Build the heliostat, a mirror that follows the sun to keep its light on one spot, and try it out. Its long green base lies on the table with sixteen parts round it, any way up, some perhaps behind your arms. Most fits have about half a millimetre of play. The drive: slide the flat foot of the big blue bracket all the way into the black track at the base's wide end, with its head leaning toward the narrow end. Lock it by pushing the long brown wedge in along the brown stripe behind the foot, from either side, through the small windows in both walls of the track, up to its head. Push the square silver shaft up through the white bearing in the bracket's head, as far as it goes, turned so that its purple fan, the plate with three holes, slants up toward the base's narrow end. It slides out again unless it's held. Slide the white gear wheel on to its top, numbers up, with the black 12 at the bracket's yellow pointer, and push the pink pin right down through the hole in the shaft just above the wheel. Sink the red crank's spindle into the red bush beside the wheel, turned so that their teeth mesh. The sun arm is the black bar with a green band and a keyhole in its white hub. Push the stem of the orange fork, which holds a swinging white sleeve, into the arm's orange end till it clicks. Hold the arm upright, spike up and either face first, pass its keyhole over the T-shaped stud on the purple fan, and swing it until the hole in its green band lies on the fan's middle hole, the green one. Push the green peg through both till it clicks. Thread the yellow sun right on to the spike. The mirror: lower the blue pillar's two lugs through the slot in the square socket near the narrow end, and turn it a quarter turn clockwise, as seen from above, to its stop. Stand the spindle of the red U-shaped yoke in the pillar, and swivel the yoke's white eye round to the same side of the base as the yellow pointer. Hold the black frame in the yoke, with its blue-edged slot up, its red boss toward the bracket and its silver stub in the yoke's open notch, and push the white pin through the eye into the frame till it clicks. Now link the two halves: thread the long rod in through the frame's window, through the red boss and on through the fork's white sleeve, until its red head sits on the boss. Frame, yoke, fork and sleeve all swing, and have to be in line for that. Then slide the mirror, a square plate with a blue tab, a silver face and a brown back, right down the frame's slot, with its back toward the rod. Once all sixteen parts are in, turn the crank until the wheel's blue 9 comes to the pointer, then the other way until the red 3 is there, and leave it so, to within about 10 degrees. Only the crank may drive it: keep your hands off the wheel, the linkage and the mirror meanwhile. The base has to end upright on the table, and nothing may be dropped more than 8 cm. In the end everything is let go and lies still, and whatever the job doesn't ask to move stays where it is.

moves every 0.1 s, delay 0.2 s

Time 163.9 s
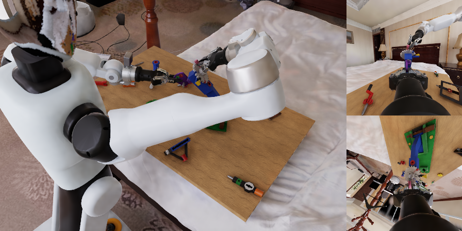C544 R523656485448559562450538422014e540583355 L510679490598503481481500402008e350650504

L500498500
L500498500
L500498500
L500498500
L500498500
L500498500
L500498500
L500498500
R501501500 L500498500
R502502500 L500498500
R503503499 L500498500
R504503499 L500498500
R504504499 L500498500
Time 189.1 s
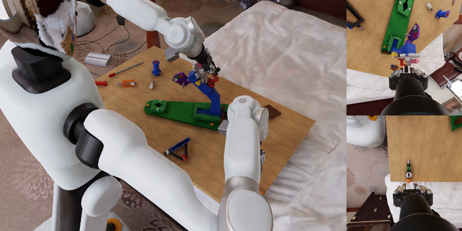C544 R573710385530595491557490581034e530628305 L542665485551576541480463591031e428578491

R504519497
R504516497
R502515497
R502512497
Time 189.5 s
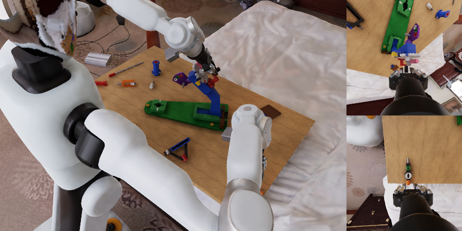C544 R575718385528596492558490581034e531629305 L542665485551576541480463591031e428578491

R502510497
R501506498
R501505499
R502507499
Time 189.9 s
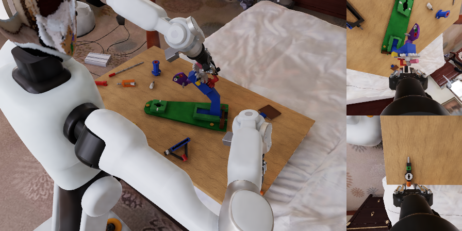C544 R575721384528596491558490581034e531630306 L542665485551576541480463591031e428578491

R502509498
R502508497
R501505498e501495501
R500503499e501495501
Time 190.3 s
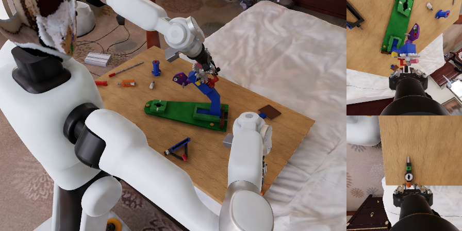C544 R576724384528596491558490581034e531630306 L542665485551576541480463591031e428578491

hold
R501499498
hold
hold
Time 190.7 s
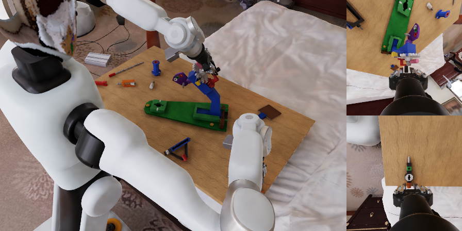C544 R576724384528596491557491581034e532630307 L542665485551576541480463591031e428578491

hold
hold
R500500500500500500466
R500500500500500500466
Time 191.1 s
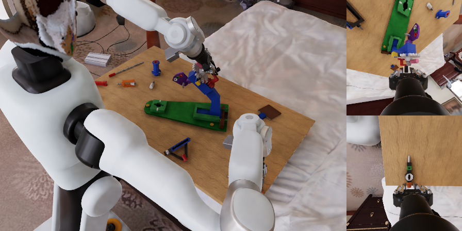C544 R576724384528596491557491581034e531629306 L542665485551576541480463591031e428578491

R500500500500500500478
R500500500500500500481
R500500500500500500481
R500500500500500500481
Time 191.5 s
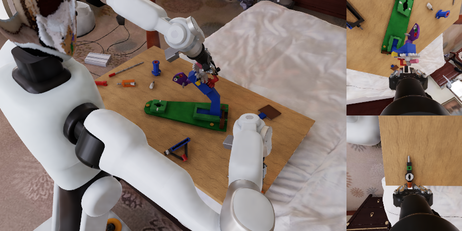C544 R576724384528596491557491581020e531629306 L542665485551576541480463591031e427577491

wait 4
R500489500 L494491496
R500477500 L489483491
R495463508506500504490 L483473505499502502500
R489456514511501508490 L478470522498503504500
R492462513511502507490 L479473534498501504500
R492474512510501507490 L482481531499502504500
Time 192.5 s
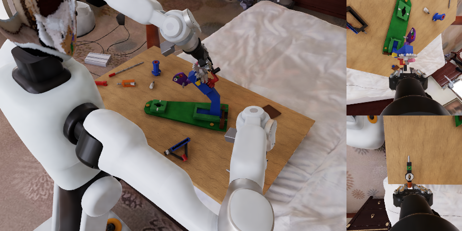C544 R573712386521598498559489580020e530626303 L536656487549578539484464592031e421573491

R491480511509501508490 L483486529499502504500
R494481511509502507490 L479489533499501505500e481451461
R493482511510502507490 L476492535500501506500e487455458
R492483510510502507490 L475493536500501507500
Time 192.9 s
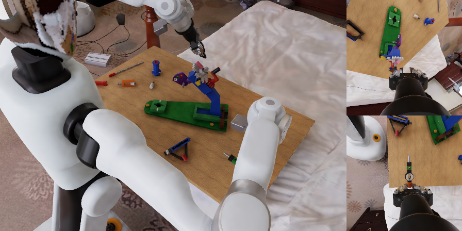C544 R568703391509599512562485577020e526622299 L529651497545583533490467594031e411563488

R493483510510502507490 L473498533499501507500
R492483511510501508490 L472501531499501507500
R493483510509501508490 L471504528498501507500
R493483511509502507490 L470506526498500507500
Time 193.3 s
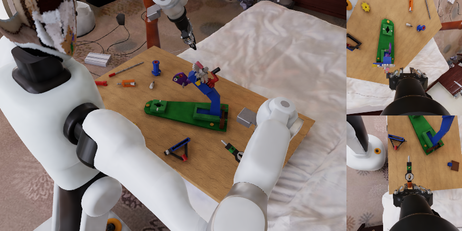C544 R563696396497596526566482573020e524619297 L519651509538587530497469595031e407552476

R493483511510502507490 L469508524498499507500e500493489
R492484510510502507490 L469509521498500508500e502495491
R493484510509502507490 L470510521498500508500
R491485510509502508490 L470512520497499507500
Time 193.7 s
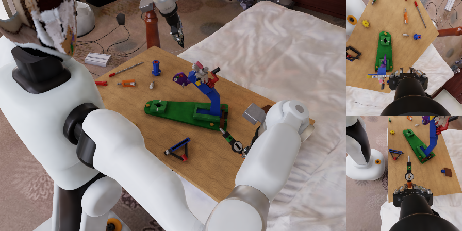C544 R559689401487591540570480568020e522617294 L507654518529592526502472596031e406550473

R491485510510502508490 L470514519497499507500
R492485509510502508490 L469515518497499508500e506501499
R491486509509501508490 L469516516496499508500e508501498
R491486509509501508490 L470515517497499508500
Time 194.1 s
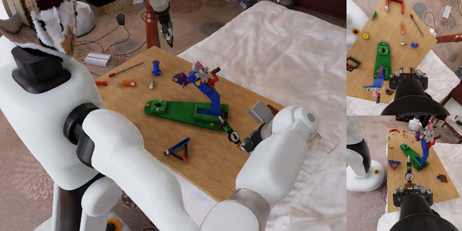C544 R555682406478582553574479564020e520616292 L495659525519596522504477597031e407550474

R491486510509502508490 L470517515497498508500
R491486509509502508490 L470519512497497507500
R490486509509502508490 L469520512496497507500e509504501
R491487509509502508490 L469520510496498507500e512504500
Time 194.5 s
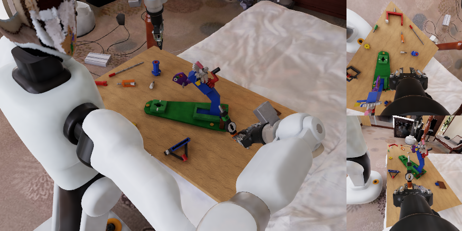C544 R550675411470570565578479559020e518614291 L483666531508598519505481598031e410552474

R490487510509501508490 L470521511498498508500
R490487510509501508490 L470522509497497507500
R490486510509502508490 L471523507496497507500
R490486509509502508490 L471523506496497507500
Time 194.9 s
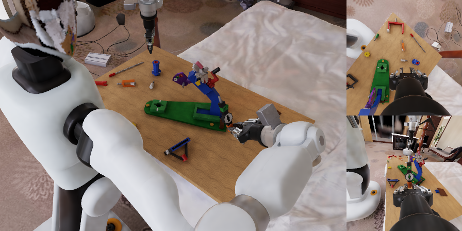C544 R546669416463556574582481555020e517613290 L471675535497599514504486599031e413555476

R489486509509501508490 L471524505497497506500
R488486510509501508490 L471524504497496506500e506509508
R488486510509501508490e500494501 L471526502497496506500e507510508
R488487510509501508490e500494501 L472527501497497506500
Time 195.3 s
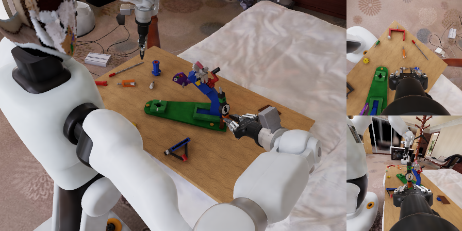C544 R542662420460540582585484550020e516612290 L460684537488599509501491600031e415559481

R488487510509501508490 L473526499497497505500
R487486510510501508490 L472527499497496505500
R487486510509501508490 L472528498496496505500
R487486511509501509490 L475530497497497505500
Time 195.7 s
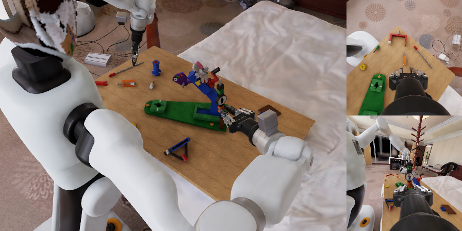C544 R537655424458523588588487545020e516611290 L449694538480598505497495600031e417563485

R487485512510501509490 L478531498498497504500
R487487511509501508490 L480531497498498503500
R485483512511501510490 L486519498
R482479515514501512490 L495506497
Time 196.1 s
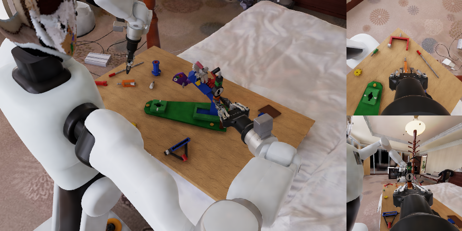C544 R533648429459505591591492542020e518612291 L441707538475597501494497600031e418568489

R481481515513501512490
R484484512511501510490
R487487510509501508490
R491494506504500504490
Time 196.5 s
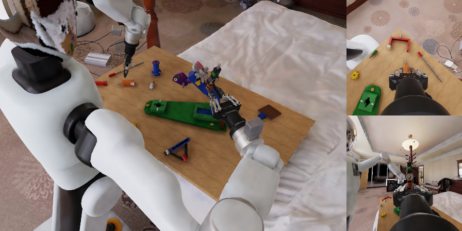C544 R528639434462481591592498538020e520614293 L439708537474597500494498600031e418570491

R492495504504500503490
R494492505505500504490
R492493505504500505490
R494494504504500503490
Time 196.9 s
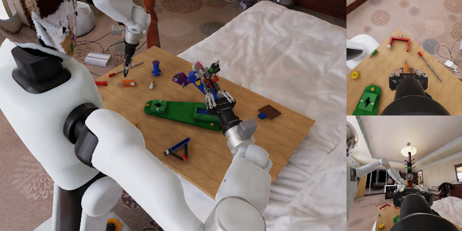C544 R525636437464473589593502537020e522616294 L439708537474597500494498600031e418570491

R494495504504500503490
R495495504503500503490
R495495504503500503490
R496495503503500502490
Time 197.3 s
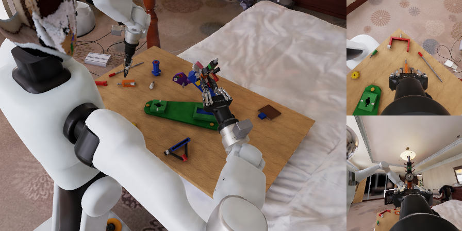C544 R524634438466467588593503537020e523618296 L439708537474597500494498600031e418570491

R496498502
R498500500
hold
hold
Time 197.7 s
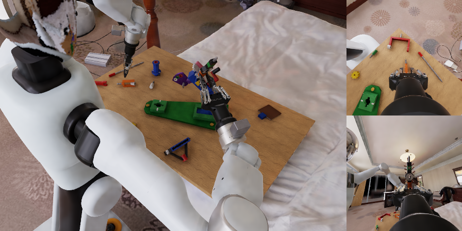C544 R523632439467464587593504537020e524619296 L439708537474597500494498600031e418571491

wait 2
L497512500500499500500
L495522500500498500500
L494523498
L496518499
L498514500
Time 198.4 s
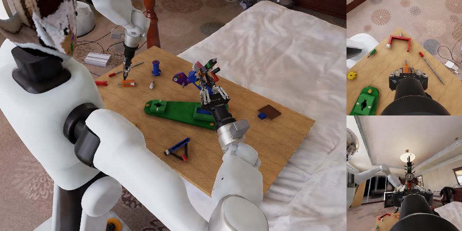C544 R523633439467464587593504537020e524619296 L438714537474597500492498600031e419573493

L497513500499499500500
L498511500
L499509501
L499507501
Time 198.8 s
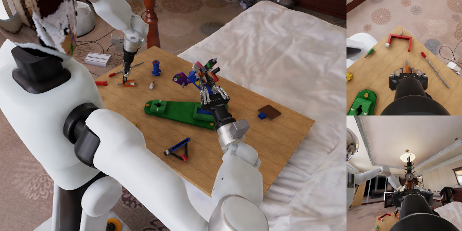C544 R523633439467464587593504537020e524619296 L436719536474596499491499600031e419576495

L499507501
L499508501
L499508501
L500504501
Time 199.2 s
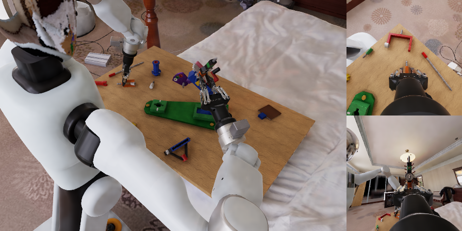C544 R523633439467464587593504537020e524619296 L435722536474596499491499600031e419578496

L501501501
L502500501
L502500501
hold
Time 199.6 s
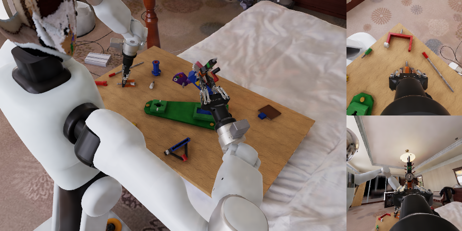C544 R523633439467464587593504537020e524619296 L435723536474597499491499600031e419579497

hold
hold
L500501500500500500469
L500501500500500500469
L500500500500500500480
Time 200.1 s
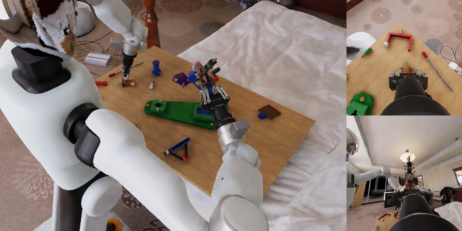C544 R523633439467464587593504537020e524619296 L436723536474597499491499600020e419579497

L500500500500500500487
L500500500500500500487
L500500500500500500487
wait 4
L500488500
L500476500
L508463492500498495490
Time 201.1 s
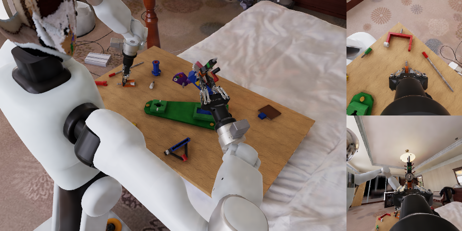C544 R523633439467464587593504537020e524619296 L436723536474597499491499600014e419578496

L515458482499496490490
L519466477498495486490
L521478475498494485490
L513489479498495490490
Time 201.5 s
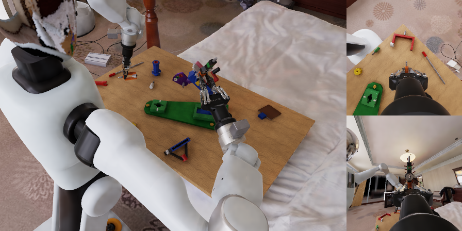C544 R523633439467464587593504537020e524619296 L442707532487599497486501599014e410567491

L514488479498494489490
L519486476497492486490e477484490
L512489482498494490490e487488491
L509490483498493492490
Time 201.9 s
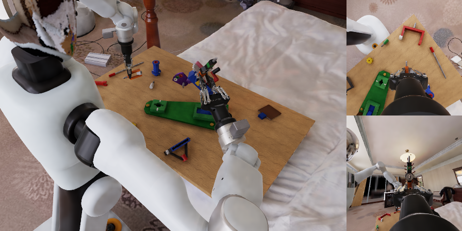C544 R523633439467464587593504537020e524619296 L449703524504600494478507597014e401561489

L516487478497490489490
L512490484498493492490
L512490482497492492490
L518486477496488489490
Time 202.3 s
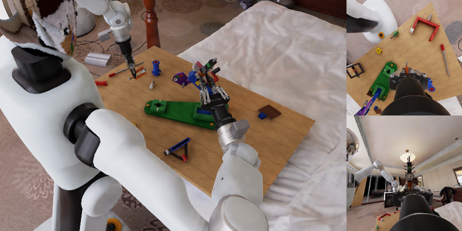C544 R523633439467464587593504537020e524619296 L456697516520598493468514594014e393556486

L512490482497492493490
L512491481496492494490
L519487478495487491490
L519485475494484492490
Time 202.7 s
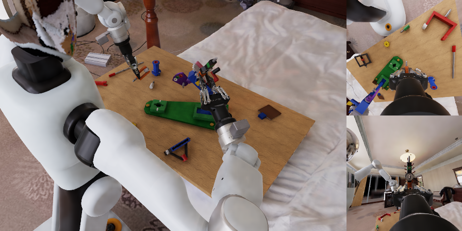C544 R523633439467464587593504537020e524619296 L462693510533594492456523587014e387554484

L516487475493484494490e481498497
L514489479492484495490e482501500
L514489480491484495490
L512490483491485496490
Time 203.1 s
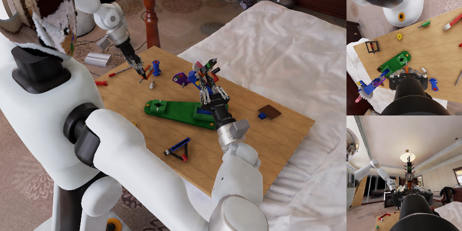C544 R523633439467464587593504537020e524619296 L470687501545589493439536570014e382552482

L511491484490485497490
L511492484489484499490
L511491484489485500490
L513490483489486501490e502497496
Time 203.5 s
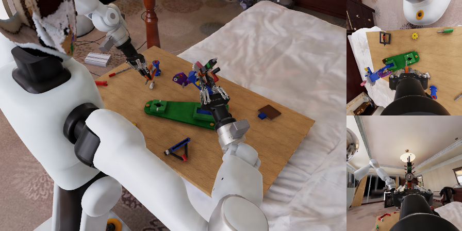C544 R523633439467464587593504537020e524619296 L476683495551586492426548547014e381552480

L514489482488487502490e503498497
L517487480487488502490
L518487481487488503490
L519486479486489504490
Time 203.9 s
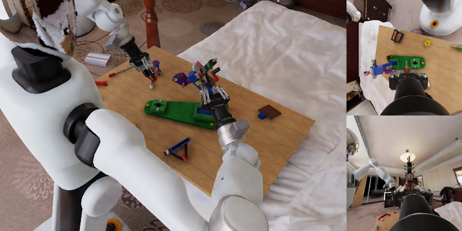C544 R523633439467464587593504537020e524619296 L482679488551585487417553520014e383550478

L520485478485490504490
L520485479484492504490e507505507
L520486479484493504490e505509513
L522484479483493504490
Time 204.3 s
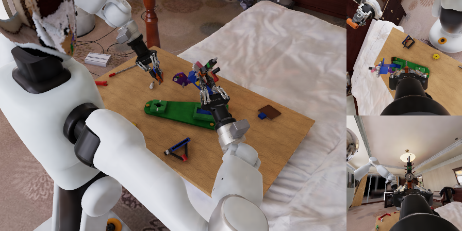C544 R523633439467464587593504537020e524619296 L489673478548584475412548495014e388550477

L521484480483494505490
L520485481483495505490e510515518
L520486481483496505490e508518522
L521485481481497504490
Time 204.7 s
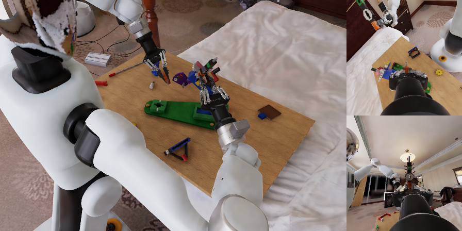C544 R523633439467464587593504537020e524619296 L497667469544580459410537475014e393554483

L521485482481497504490
L520486483482498504490
L520485482482499504490
L520486481481500504490
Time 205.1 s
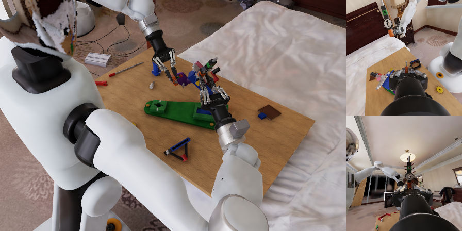C544 R523633439467464587593504537020e524619296 L504661461541568439410521463014e398562491

L520486481481501503490e518531521
L521486480482502503490e518532519
L520485482484502502490
L516489487489501501490
